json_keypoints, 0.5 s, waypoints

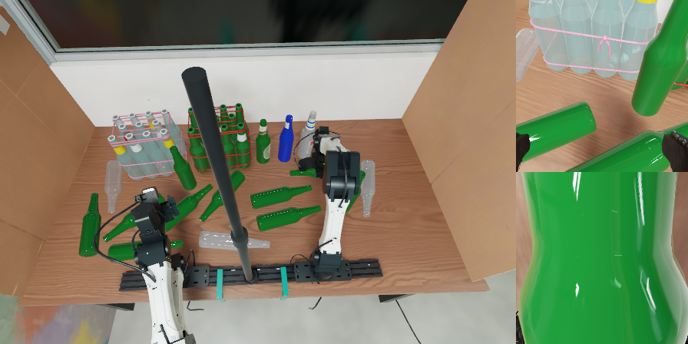R 433 -325 33, 13 -13 -98, 99 6 12, 66. L 215 319 212, 86 28 -43, 30 -95 -1, 90. Camera -200 -23 1008, 55 -1 -84, -4 -100 -1
{"right": {"points": [417.3, -308.4, 150.5, 390.6, -327.3, 27.3, 475.6, -321.8, 37.9]}, "left": {"points": [112.2, 285.6, 262.8, 232.1, 266.5, 210.9, 198.6, 371.7, 212.2]}}

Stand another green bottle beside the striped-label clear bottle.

{"right": {"points": [414.1, -307.4, 193.1, 407.5, -324.0, 72.4, 451.8, -321.3, 77.9]}, "left": {"points": [111.9, 285.3, 262.8, 231.9, 265.3, 210.9, 198.6, 371.3, 212.0]}}
